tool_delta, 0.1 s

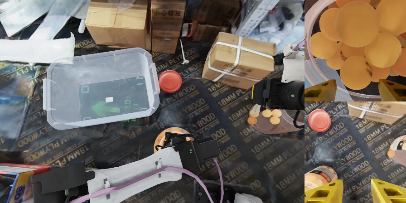R 297 414 139, 1 93 37, 100 0 -3, 30. L 65 629 3, -3 99 16, -14 15 -98, 48. Camera 844, 0 96 27, 100 0 0

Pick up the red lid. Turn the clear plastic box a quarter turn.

R511491528498499500499 L485487465499504495501
